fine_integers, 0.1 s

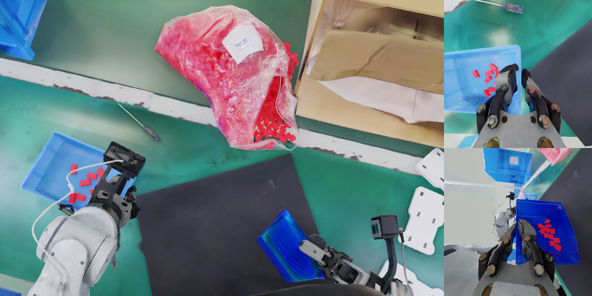R 224 -152 147, 73 69 -4, 4 -9 -99, 3. L 405 148 42, 49 -23 -84, -60 -79 -13, 5. Camera 201 -2 1025, 25 -5 -97, -20 -98 0
22431,-15228,14700,-15461,5827,-7004,277,40545,14836,4152,27850,-10059,8719,496

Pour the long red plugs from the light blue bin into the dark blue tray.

22265,-14318,14639,-14492,6657,-5734,0,40533,14815,4152,27868,-10047,8724,0
